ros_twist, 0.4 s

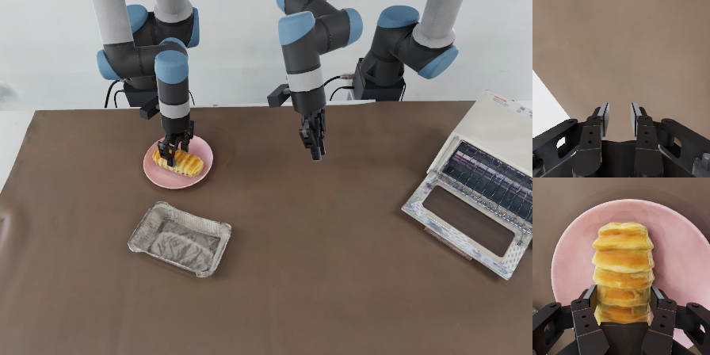R 385 -258 45, 20 -10 -97, -86 45 -23, 56. L 499 113 203, 47 22 -86, -84 40 -36, 26. Camera 1055 -31 905, -57 2 -82, 3 100 1

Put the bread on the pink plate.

right_twist: {linear: {x: -0.001, y: 0.000, z: 0.001}, angular: {x: 0.02, y: 0.01, z: 0.02}}
right_gripper: {position: 0.074}
left_twist: {linear: {x: 0.000, y: 0.000, z: 0.000}, angular: {x: 0.00, y: 0.00, z: 0.00}}
left_gripper: {position: 0.026}
